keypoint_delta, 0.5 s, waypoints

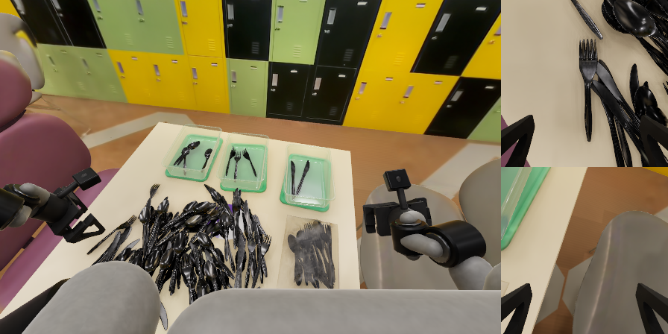R 345 523 358, 14 66 74, 98 -22 1, 89. L -394 538 334, 25 92 30, 76 0 -65, 89. Base. Camera 637, 0 72 70, 100 -1 0

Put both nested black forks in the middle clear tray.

R500501499500498503500497502 L503531498446501545551500455 B500500500
